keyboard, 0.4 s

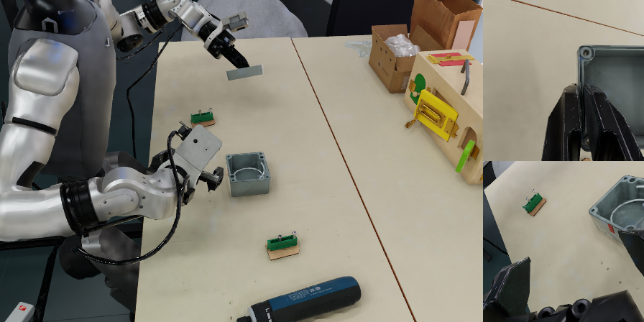R -75 499 587, 24 38 89, 93 18 -33, 80. L 14 479 891, 74 52 -44, -12 -54 -84, 5. Camera 580, 0 65 76, 100 -1 0

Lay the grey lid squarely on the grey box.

R> d10 r27 w16 i8 q4 l13 L> a11 r21 s37 k13 e9 l5 x5
